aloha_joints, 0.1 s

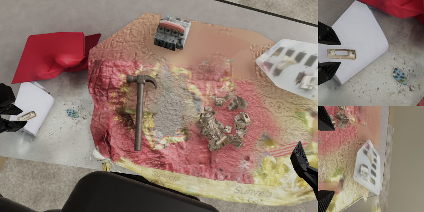R joints 20 -8 -30 -152 10 67 53, 380 -342 186, 80 20 -57, 25 -97 1, 103. L joints -93 132 -125 -133 20 36 -34, 154 480 36, 23 -9 -97, -66 -75 -8, 33. Camera 150 -1 859, 24 10 -97, 37 -93 0
[-1.622, 2.303, -2.186, -2.325, 0.346, 0.626, -0.589, 0.32, 0.355, -0.137, -0.519, -2.656, 0.177, 1.176, 0.919, 1.00]

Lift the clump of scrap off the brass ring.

[-1.611, 2.322, -2.145, -2.349, 0.348, 0.639, -0.620, 0.33, 0.355, -0.137, -0.519, -2.656, 0.177, 1.176, 0.919, 1.00]
